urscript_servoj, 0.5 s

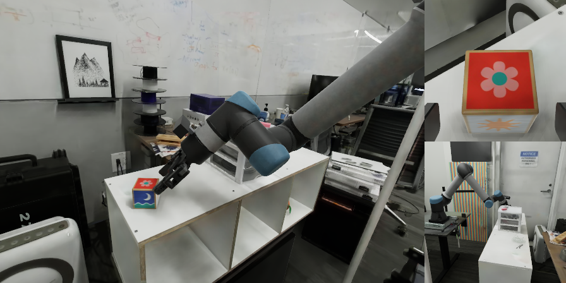R joints -173 -49 100 -172 -59 -40, 684 344 369, 37 57 -73, 83 -56 -1, 80. Camera 250 544 654, 72 -60 -34, -61 -78 8
servoj([-3.0250, -0.8586, 1.7444, -2.9957, -1.0242, -0.7068])
rq_move(15)

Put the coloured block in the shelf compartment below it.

servoj([-2.9999, -0.7899, 1.6857, -3.0214, -1.0396, -0.6811])
rq_move(14)
